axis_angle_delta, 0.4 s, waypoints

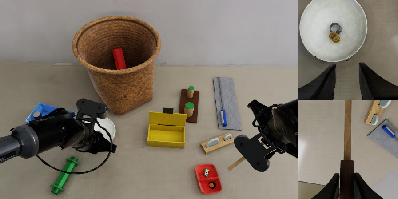R 294 -311 207, 38 -26 -89, 79 59 17, 15. L 332 139 92, 39 -4 -92, -28 -96 -8, 26. Camera -15 -27 723, 63 1 -78, 2 -100 0

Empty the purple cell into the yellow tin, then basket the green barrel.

right position: 0.0 0.0 0.0; gripper: 0.0
left position: -7.1 8.4 -2.8; rotation: -0.40 0.88 -0.25 7.1; gripper: 5.5
